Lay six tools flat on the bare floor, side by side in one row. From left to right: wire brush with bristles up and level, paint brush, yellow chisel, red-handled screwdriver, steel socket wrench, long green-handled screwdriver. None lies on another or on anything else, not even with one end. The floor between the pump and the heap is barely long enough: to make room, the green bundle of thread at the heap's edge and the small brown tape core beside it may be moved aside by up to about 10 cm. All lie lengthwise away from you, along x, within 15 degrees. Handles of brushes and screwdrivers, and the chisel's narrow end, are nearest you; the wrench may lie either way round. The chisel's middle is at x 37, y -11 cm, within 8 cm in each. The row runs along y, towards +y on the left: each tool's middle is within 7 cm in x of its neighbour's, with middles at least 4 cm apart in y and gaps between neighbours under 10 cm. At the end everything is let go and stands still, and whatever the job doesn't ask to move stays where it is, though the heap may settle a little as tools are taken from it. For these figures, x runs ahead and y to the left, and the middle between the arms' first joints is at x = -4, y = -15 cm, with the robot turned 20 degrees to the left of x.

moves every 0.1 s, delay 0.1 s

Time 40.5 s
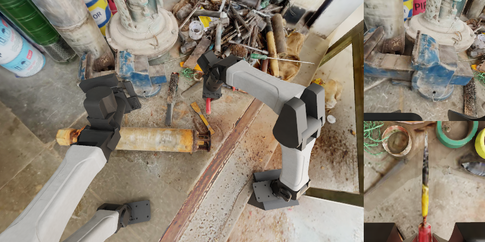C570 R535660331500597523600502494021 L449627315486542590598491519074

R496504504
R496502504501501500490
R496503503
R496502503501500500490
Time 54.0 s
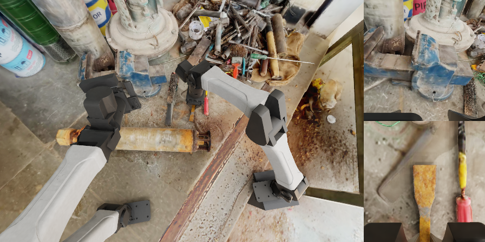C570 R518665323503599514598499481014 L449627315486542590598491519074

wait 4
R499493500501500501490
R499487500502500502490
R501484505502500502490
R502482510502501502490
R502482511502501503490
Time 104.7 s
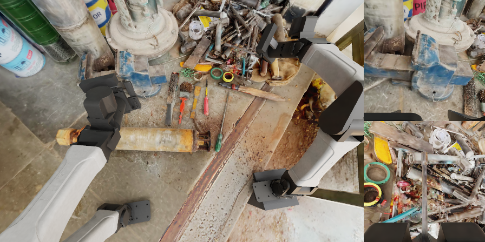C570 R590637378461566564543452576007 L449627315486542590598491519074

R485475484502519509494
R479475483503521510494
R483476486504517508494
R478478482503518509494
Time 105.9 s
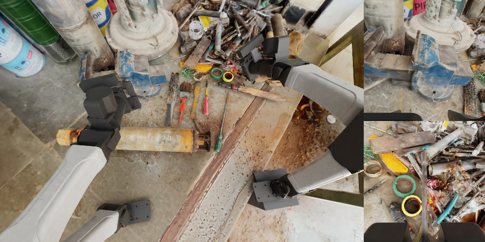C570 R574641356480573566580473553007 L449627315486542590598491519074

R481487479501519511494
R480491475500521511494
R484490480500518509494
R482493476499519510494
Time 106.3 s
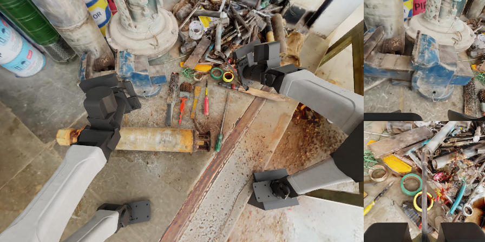C570 R568642348486574566590481540007 L449627315486542590598491519074

R479495473498521512494
R486493477499518510494
R483496474498520510494
R481498473497522511494
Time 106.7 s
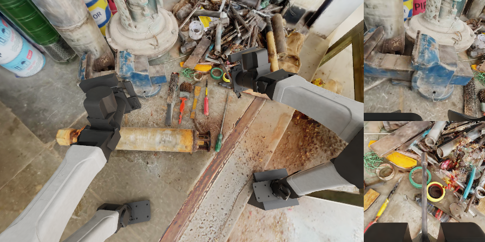C570 R561644341491577563596489527007 L449627315486542590598491519074

R487496478498519509494
R484500474497519510494
R483503472497522511494
R487501478498518509494
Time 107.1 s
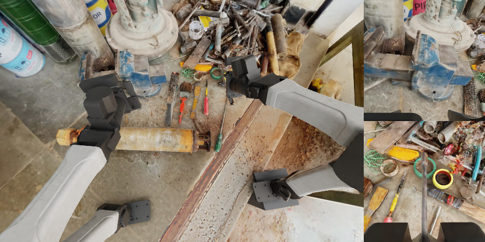C570 R555648333496580559600498509007 L449627315486542590598491519074

R484503475497520510494
R482505473497522511494
R488503480498518509494
R486510476497515506494
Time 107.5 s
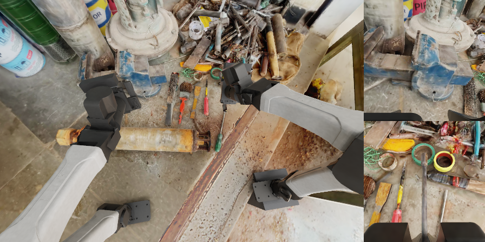C570 R549650326499583556600505494007 L449627315486542590598491519074

R486514476496513505494
R490512481497511503494
R491518482496506500494
R494522485496502497494
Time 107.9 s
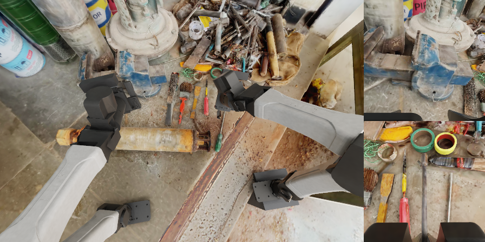C570 R544653319500585552598509485007 L449627315486542590598491519074

R496523486496501496494
R498523489496500495494
R497520490496500497494
R497519491495499497494
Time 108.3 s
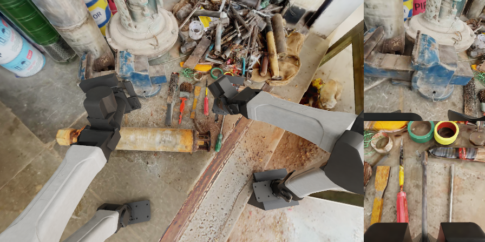C570 R543658317504587550599505484007 L449627315486542590598491519074

R497515492496500498494
R497512494
R497512495497500499494
R498513495497500499494
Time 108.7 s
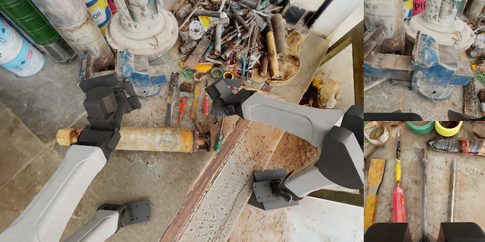C570 R543662316506588547599502484007 L449627315486542590598491519074

R498514496497500498494
R497511496
R497508497
R497504497
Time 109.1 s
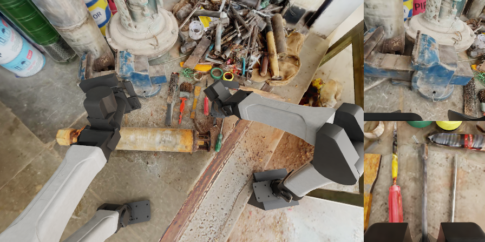C570 R544665315507589545599500484007 L449627315486542590598491519074

R497502498
R496502498
R496502498
R496502498
R497501498
R498500499
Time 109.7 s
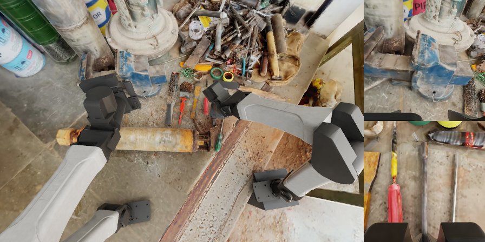C570 R543666315508589545599499484007 L449627315486542590598491519074

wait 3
R497500498
R495500496500501500494
R496500496
R498499498
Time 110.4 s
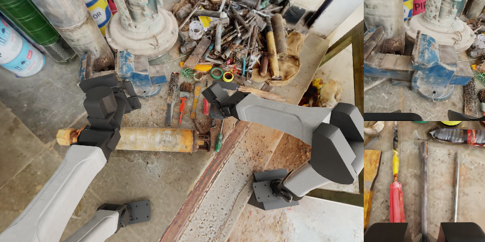C570 R542666314508589545599500484007 L449627315486542590598491519074

hold
R502499501
R502499502
R502499502
R502499502
R502499502
R502499502
R502499502
R501499501
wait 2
R501499502
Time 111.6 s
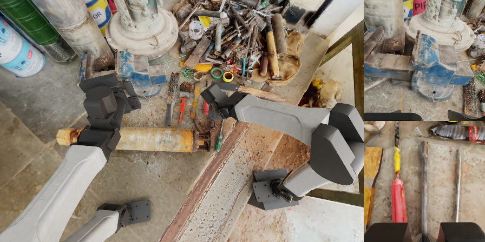C570 R542666313508589544599499483007 L449627315486542590598491519074

R501499502
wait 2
R499499501500500501514
R499499501500500501513
R499499501500499501513
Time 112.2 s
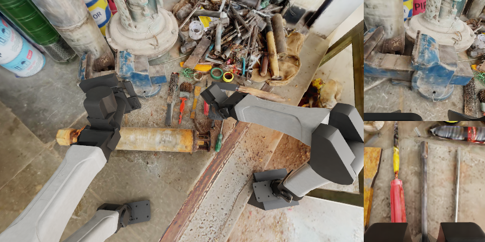C570 R542666313508589545599499483023 L449627315486542590598491519074

hold
R500501498
R500501498
R500501498
R500492497501499502500
R499482496504499504500
R501467494507499507500
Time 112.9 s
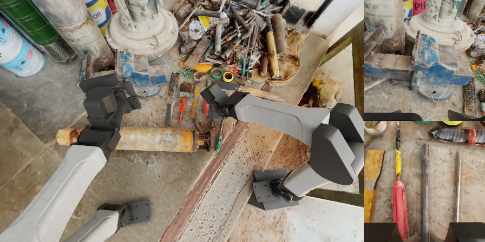C570 R541665314508589545599500483019 L449627315486542590598491519074

R503454493509500509500
R520453493510504510500
R536460492510508509500
R548475489506510506500
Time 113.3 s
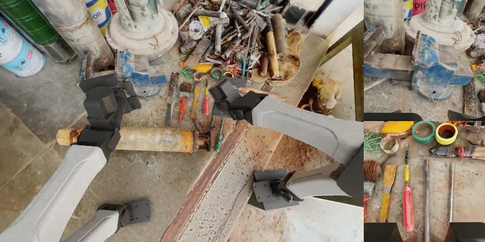C570 R543651313500584555598511483019 L449627315486542590598491519074

R550483490504511504500
R545487492504511504500
R530493492502507502500
R530492491503508503540
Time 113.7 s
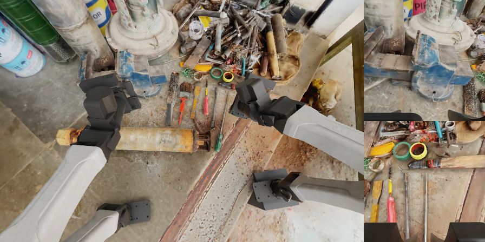C570 R558644311502580560594518473019 L449627315486542590598491519074

R533490491504508503540
R538490489504510503540
R535488491505510504520
R528491491504508503507
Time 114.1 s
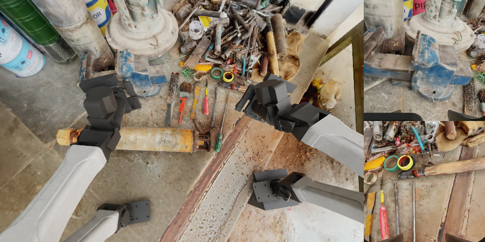C570 R568639310504576565591524466071 L449627315486542590598491519074

R524496490503506502500
R520499490502505502500
R517500491501504501500
R511502493500503501500
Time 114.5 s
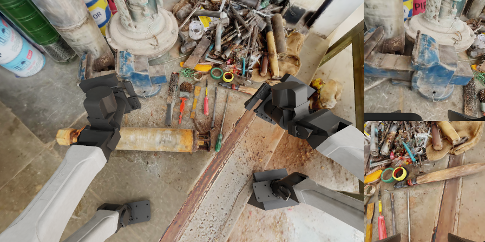C570 R575636309507572569587529461075 L449627315486542590598491519074

R509503494499503501500
R509504493499502501500
R511504492499503501500
R511503492500503501500
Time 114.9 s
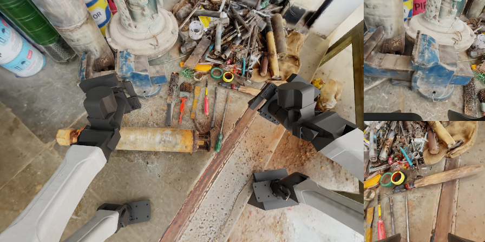C570 R577634309508570570586531459075 L449627315486542590598491519074

R510502492
R508504492
R505506493
R503508492
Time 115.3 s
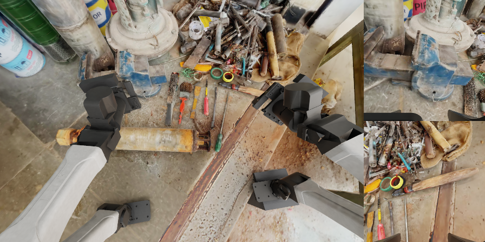C570 R580632309509569572584533458075 L449627315486542590598491519074

R502509492
R502509492
R502509492
R502508493
R502505495
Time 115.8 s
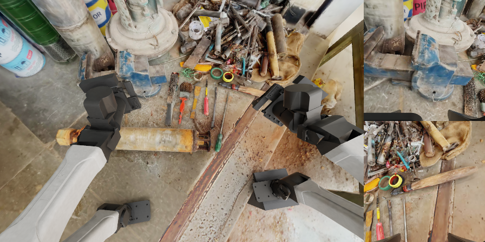C570 R580634308509570571584532457075 L449627315486542590598491519074

R501502498
hold
hold
hold
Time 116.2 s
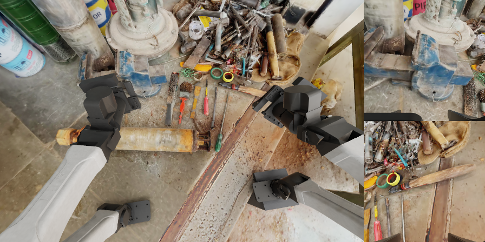C570 R580635307509571570585532457075 L449627315486542590598491519074

hold
hold
hold
hold
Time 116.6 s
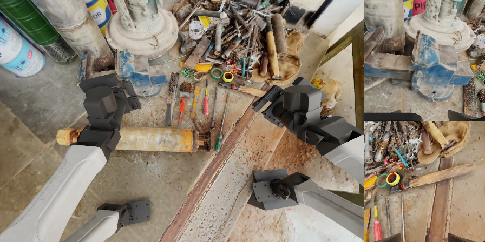C570 R580635307509571570585532457075 L449627315486542590598491519074

hold
hold
hold
hold
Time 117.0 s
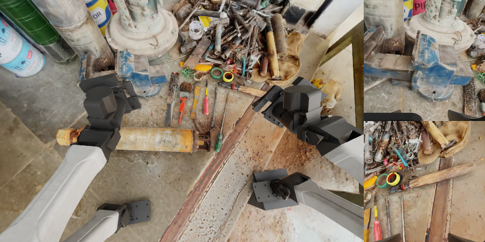C570 R580635307509571570585532457075 L449627315486542590598491519074

hold
hold
hold
hold
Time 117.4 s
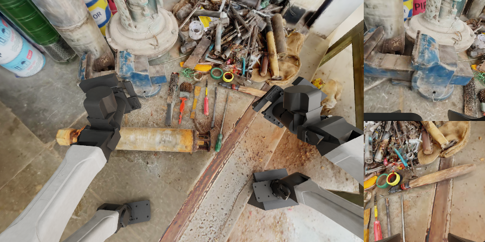C570 R580635307509571570585532457075 L449627315486542590598491519074

done
